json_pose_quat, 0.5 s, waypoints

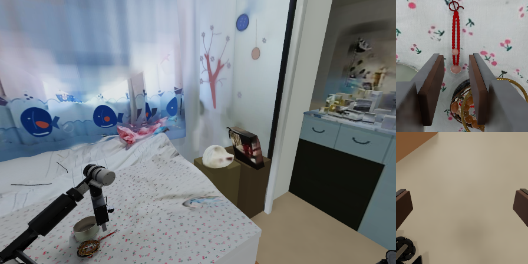R 468 -474 50, 28 0 -96, -2 -100 -1, 74. L 711 422 81, 0 1 -100, -81 -58 -1, 18. Base. Camera 117 -1 747, 94 -1 -33, 0 -100 0
{"right": {"position": [0.468, -0.474, 0.050], "rotation": [0.003, -0.990, 0.013, -0.142], "gripper": 0.074}, "left": {"position": [0.711, 0.422, 0.081], "rotation": [0.005, -0.889, 0.458, 0.002], "gripper": 0.018}, "base": [0.000, 0.000, 0.000]}

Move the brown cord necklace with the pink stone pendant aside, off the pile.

{"right": {"position": [0.467, -0.474, 0.050]}, "left": {"position": [0.683, 0.450, 0.103], "rotation": [0.003, -0.956, 0.293, 0.001], "gripper": 0.017}, "base": [0.000, 0.000, -0.001]}
